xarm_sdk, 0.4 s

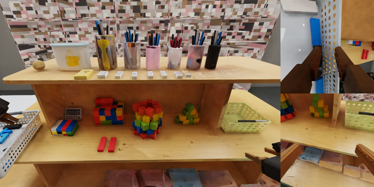R 437 -375 111, 85 24 -47, 27 -96 0, 72. L 585 574 113, 33 -47 -82, 14 -83 54, 17. Base. Camera 132 -3 482, 89 3 -45, 3 -100 -1
right.set_servo_cartesian([437.2, -375.1, 110.7, -179.5, -62.0, 14.9])
right.set_gripper_position(850)
left.set_servo_cartesian([584.9, 574.2, 112.8, 146.6, -12.0, 17.7])
left.set_gripper_position(202)
base.move(0.0, 0.0, 0.0)

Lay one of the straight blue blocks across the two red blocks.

right.set_servo_cartesian([436.7, -375.6, 110.6, -179.6, -62.1, 14.9])
left.set_servo_cartesian([622.1, 566.6, 59.4, 145.6, -8.6, 18.1])
left.set_gripper_position(189)
base.move(0.1, 0.0, -0.2)
